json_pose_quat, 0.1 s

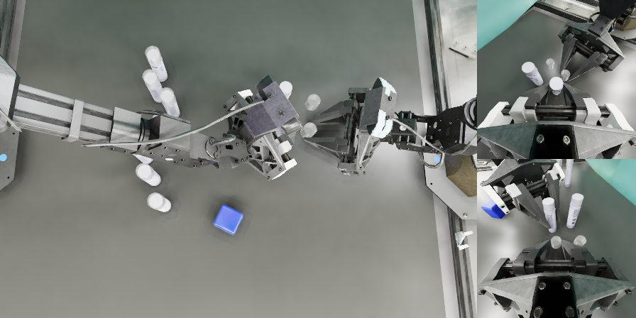R 61 -165 21, 16 85 -49, 98 -19 -1, 24. L 61 -110 42, 40 -68 -62, -86 -52 1, 21. Camera -137 -3 677, 21 -3 -98, 1 -100 4
{"right": {"position": [0.061, -0.165, 0.021], "rotation": [0.322, -0.668, -0.548, -0.386], "gripper": 0.024}, "left": {"position": [0.061, -0.110, 0.042], "rotation": [0.219, 0.784, -0.441, 0.378], "gripper": 0.021}}

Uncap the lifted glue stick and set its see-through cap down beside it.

{"right": {"position": [0.061, -0.168, 0.019], "rotation": [0.321, -0.669, -0.549, -0.384], "gripper": 0.013}, "left": {"position": [0.061, -0.109, 0.039], "gripper": 0.014}}
